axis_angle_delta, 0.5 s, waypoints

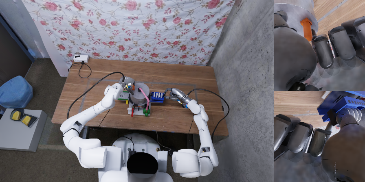R 545 -196 148, 1 71 -71, -100 2 1, 10, tips -53 -154 226, -53 -171 227, -21 -142 134, -1 -145 130, 17 -145 120. L 533 68 224, 0 0 -100, 100 -2 0, 57, tips -84 134 217, -83 204 217, -35 150 115, -15 151 116, 7 157 113. Camera -93 26 1264, 51 0 -86, 5 -100 2

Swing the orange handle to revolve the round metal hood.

right position: 0.0 0.0 0.0; gripper: 0.0; index: 0.0 0.0 0.0; middle: 0.0 0.0 0.0; ring: 0.0 0.0 0.0
left position: -0.1 0.0 -0.2; rotation: 0.22 0.97 0.07 0.3; gripper: 6.0; thumb: 0.0 0.1 0.0; index: 0.0 0.0 0.0
